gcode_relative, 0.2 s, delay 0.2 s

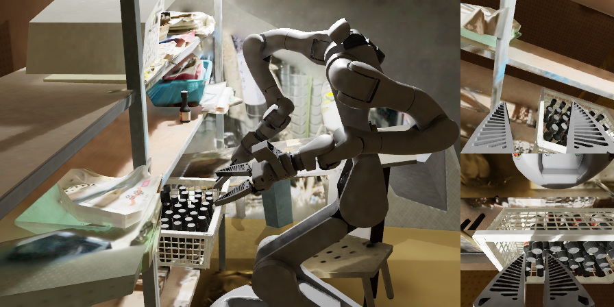R 410 -139 -151, 64 0 -77, -1 100 -1, 36. L 349 252 2, 92 -2 -39, 11 -94 31, 119. Camera 113 1715 652, 13 -93 -34, -99 -14 0

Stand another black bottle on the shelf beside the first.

T1 G91 G1 X14.4 Y0.0 Z-13.5 A-0.1 B-0.4 C0.6 S37.2
T2 G91 G1 X0.0 Y0.0 Z0.0 A0.0 B0.0 C0.0 S119.1
